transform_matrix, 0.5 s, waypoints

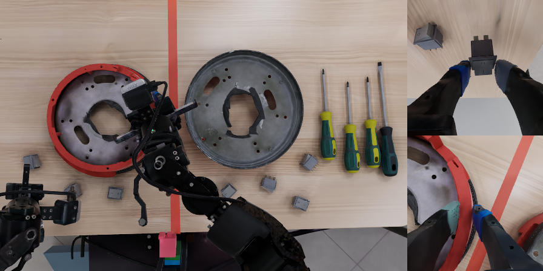R 374 41 70, 63 20 -75, 39 -92 7, 13. L 176 295 64, 8 38 -92, -99 12 -3, 25. Camera 296 -39 808, 0 -4 -100, -2 -100 4
right matrix: 0.677 0.388 0.625 0.374 0.340 -0.918 0.203 0.041 0.653 0.075 -0.754 0.070; gripper: 0.013
left matrix: -0.101 -0.992 0.076 0.176 -0.917 0.123 0.380 0.295 -0.386 -0.031 -0.922 0.064; gripper: 0.025

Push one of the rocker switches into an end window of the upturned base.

right matrix: 0.697 0.389 0.602 0.370 0.351 -0.918 0.186 0.038 0.625 0.082 -0.776 0.065; gripper: 0.000
left matrix: 0.309 -0.914 0.264 0.209 -0.917 -0.360 -0.171 0.291 0.251 -0.189 -0.949 0.094; gripper: 0.000
